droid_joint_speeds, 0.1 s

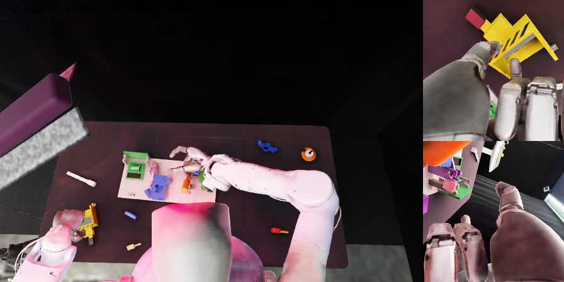R joints 92 -25 -29 86 -21 -20 2, 452 100 140, -19 89 -42, -89 2 45, 67, tips -60 -50 201, -58 -130 203, -28 -74 101, -8 -76 93, 11 -84 84. L joints 116 -120 -51 121 -129 16 -11, 250 447 62, -5 16 -99, 95 30 0, 25, tips -47 78 194, -46 111 193, -28 79 96, -7 80 91, 12 87 82. Camera 74 -35 1201, 41 -1 -91, -3 -100 0

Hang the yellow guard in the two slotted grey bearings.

[0.00, 0.00, 0.00, 0.00, 0.00, 0.00, 0.00, 0.26, 0.000, 0.000, 0.000, 0.000, 0.000, 0.000, 0.000, 0.000, 0.000, 0.000, 0.000, 0.000, 0.000, 0.000, 0.000, -0.31, 0.52, -0.19, -0.27, 0.26, -0.54, -0.32, 0.74, 0.000, 0.000, 0.000, 0.000, 0.000, 0.000, 0.000, 0.000, 0.000, 0.000, 0.000, 0.000, 0.000, 0.000, 0.000]
